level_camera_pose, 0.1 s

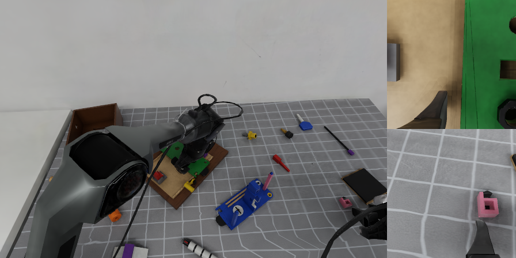R 409 551 199, -13 71 69, 98 0 19, 38. L -29 566 370, -20 97 17, 66 0 75, 86. Camera 597, -2 75 66, 100 3 0
R602638300487571569598500519038 L493642343480597517566500575086

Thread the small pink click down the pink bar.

L493641343481597517566500575086
